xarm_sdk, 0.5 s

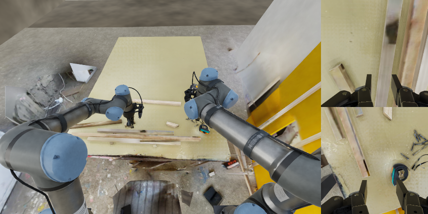R 501 -282 216, -1 0 -100, 92 -39 0, 43. L 544 135 81, -6 -3 -100, -100 0 6, 30. Camera -42 -68 951, 65 1 -76, -2 -100 -3
right.set_servo_cartesian([500.6, -281.8, 216.0, -179.8, 0.2, 67.0])
right.set_gripper_position(418)
left.set_servo_cartesian([543.7, 135.5, 81.5, 176.7, -1.6, -89.9])
left.set_gripper_position(286)

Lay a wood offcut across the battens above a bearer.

right.set_servo_cartesian([500.6, -281.7, 216.3, -179.7, 0.2, 67.0])
right.set_gripper_position(414)
left.set_servo_cartesian([622.1, 178.4, 61.3, 176.8, 0.6, -65.8])
left.set_gripper_position(289)
